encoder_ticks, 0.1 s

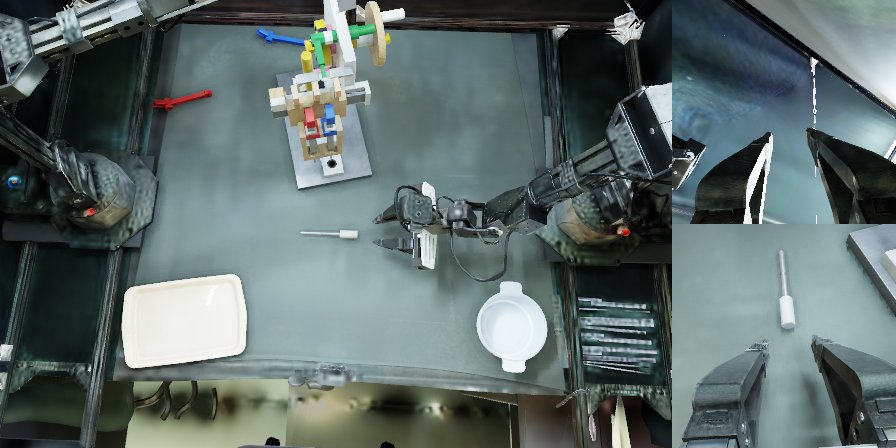R joints 14 8 57 25 -35 -13, -54 -68 44, 1 84 -54, 100 -2 -1, 32. L joints 23 -1 -4 -49 1 -78, 205 -67 487, 35 -94 5, 54 24 80, 26. Camera -303 -5 972, 27 2 -96, 4 -100 -1
2211,2138,2697,2336,1650,1904,32,2306,2031,2006,1494,2063,1160,26

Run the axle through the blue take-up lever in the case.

2211,2138,2697,2336,1650,1904,32,2375,2026,1972,1649,2197,1016,25
